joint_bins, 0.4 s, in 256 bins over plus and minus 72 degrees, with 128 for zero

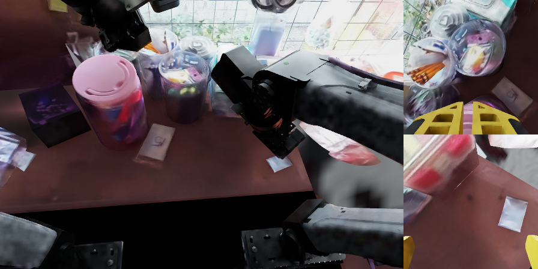R joints 32 68 49 -61 33 85, 225 -192 128, 42 -37 -83, -79 -59 -14, 92. L joints -23 85 94 -65 12 45, 321 56 281, 43 -41 -80, -88 -37 -29, 4. Camera -74 2 555, 55 -10 -83, -9 -99 6

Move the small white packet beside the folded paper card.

119 135 113 146 127 135 255 128 128 128 128 128 128 10
